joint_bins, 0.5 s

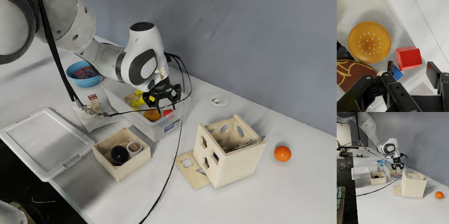R joints 27 18 -19 -120 2 150 141, 635 86 63, 23 -6 -97, 73 -66 21, 51. Camera 89 -397 661, 58 50 -64, 65 -76 -1

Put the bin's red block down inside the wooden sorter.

125 133 131 129 131 132 125 151
